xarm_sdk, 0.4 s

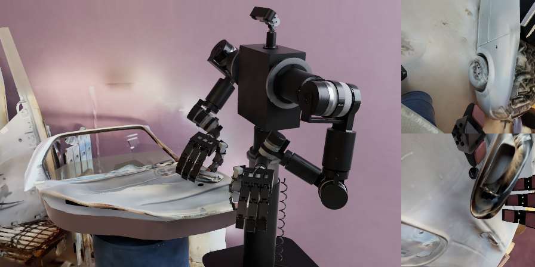R 383 133 215, -10 84 -54, 99 11 -2, 74, tips -36 88 162, 5 175 198, -8 196 171, -15 208 137. L 349 481 208, 93 1 -36, 12 -95 28, 122, tips -34 -91 164, 69 -223 214, 64 -250 188, 61 -267 155. Camera 949 1674 999, -32 -88 -34, -94 34 0
right.set_servo_cartesian([382.6, 133.3, 215.1, -177.5, -57.5, 94.1])
right.set_gripper_position(539)
right.move_thumb(-36.2, 87.6, 161.5)
right.move_index(5.4, 174.8, 197.6)
right.move_middle(-8.4, 195.6, 170.9)
right.move_ring(-14.9, 207.7, 137.1)
left.set_servo_cartesian([349.2, 480.6, 208.5, 141.7, -62.8, 42.1])
left.set_gripper_position(850)
left.move_thumb(-34.0, -91.0, 164.3)
left.move_index(68.9, -223.0, 214.1)
left.move_middle(64.1, -249.6, 188.4)
left.move_ring(61.5, -267.1, 155.1)

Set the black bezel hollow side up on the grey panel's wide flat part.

right.set_servo_cartesian([423.0, 192.3, 196.2, -176.1, -58.1, 94.4])
right.set_gripper_position(532)
right.move_thumb(-36.6, 87.6, 161.2)
right.move_index(5.5, 174.9, 197.7)
left.move_thumb(-34.3, -91.1, 164.0)
left.move_index(68.6, -222.9, 214.1)
left.move_middle(63.9, -249.6, 188.4)
left.move_ring(60.7, -266.9, 155.1)
